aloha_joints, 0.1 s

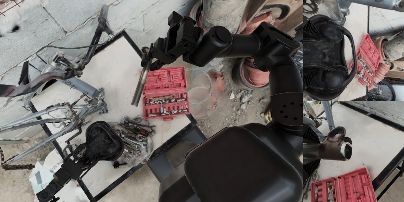R joints -49 -49 44 -127 -167 -22 -78, 437 -79 266, 23 48 -85, -70 -52 -48, 27. L joints 31 53 23 -104 24 -8 -75, 313 311 142, 19 -84 -52, -98 -16 -10, 54. Camera 219 67 965, 13 -10 -99, -60 -80 0
[0.540, 0.933, 0.393, -1.824, 0.419, -0.144, -1.306, 0.57, -0.858, -0.849, 0.765, -2.225, -2.916, -0.386, -1.369, 0.29]

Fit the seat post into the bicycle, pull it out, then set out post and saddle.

[0.622, 0.955, 0.495, -1.692, 0.447, -0.333, -1.436, 0.14, -0.858, -0.849, 0.765, -2.225, -2.916, -0.386, -1.369, 0.00]
